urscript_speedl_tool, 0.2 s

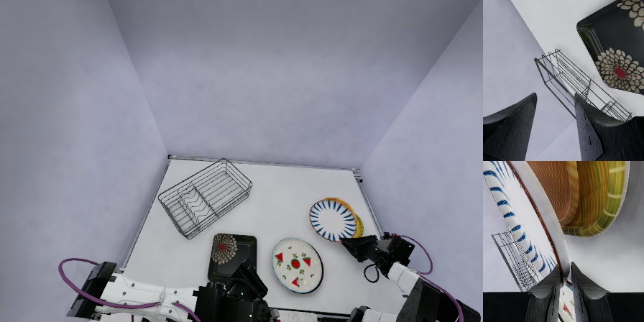R 442 823 317, -22 60 77, 21 80 -56, 10. L 24 702 187, 44 62 64, -54 76 -37, 41. Camera 896, 1 73 68, 100 -1 0

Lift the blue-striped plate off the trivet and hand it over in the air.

speedl(in_tool([-0.135, -0.102, -0.071, 0.07, -0.36, -0.31]), a=5) # right
rq_move(255) # right
speedl(in_tool([0.000, 0.000, 0.000, 0.00, 0.00, 0.00]), a=5) # left
rq_move(138) # left
